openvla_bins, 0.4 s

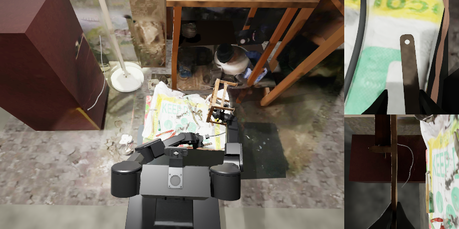R 271 -33 1294, -84 -46 28, 0 52 86, 3. L 217 212 1314, 60 33 73, 13 86 -49, 33. Camera 1262, 0 -51 -86

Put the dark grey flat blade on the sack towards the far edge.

128 128 128 128 128 128 0 130 132 126 128 128 128 88
